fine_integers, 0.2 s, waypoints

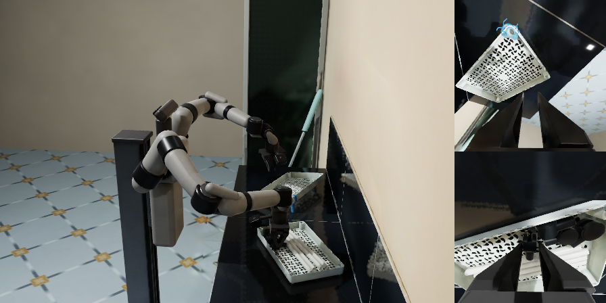R 473 -86 33, 0 -1 -100, -12 99 -1, 29. L 424 295 173, 3 13 -99, -89 -44 -8, 25. Base. Camera 497 -1553 925, -14 93 -34, 99 15 0
47294,-8553,3324,-1847,31318,-126,2912,42443,29476,17336,-25645,15799,711,2495,0,0,0

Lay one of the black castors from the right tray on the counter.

47251,-8595,2950,-1765,31267,-119,2854,42331,29493,17299,-25783,15774,906,2451,-69,-1,0
